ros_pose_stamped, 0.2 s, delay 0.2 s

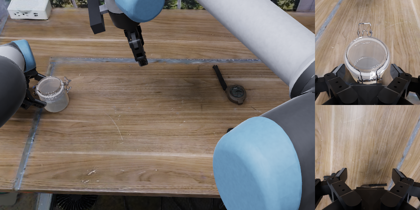R 582 186 242, 5 -20 -98, 98 21 0, 85. L 585 478 57, 9 -72 -69, -99 -13 0, 85. Camera -35 134 869, 58 1 -81, 1 -100 0
right_pose: {position: {x: 0.5820, y: 0.1859, z: 0.2425}, orientation: {x: 0.626, y: 0.773, z: -0.063, w: 0.082}}
right_gripper: {position: 0.0848}
left_pose: {position: {x: 0.5853, y: 0.4780, z: 0.0567}, orientation: {x: 0.692, y: -0.606, z: 0.293, w: 0.260}}
left_gripper: {position: 0.0849}

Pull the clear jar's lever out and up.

right_pose: {position: {x: 0.5823, y: 0.1861, z: 0.2426}, orientation: {x: 0.626, y: 0.773, z: -0.063, w: 0.082}}
right_gripper: {position: 0.0850}
left_pose: {position: {x: 0.5781, y: 0.5275, z: 0.1253}, orientation: {x: 0.692, y: -0.607, z: 0.294, w: 0.259}}
left_gripper: {position: 0.0850}
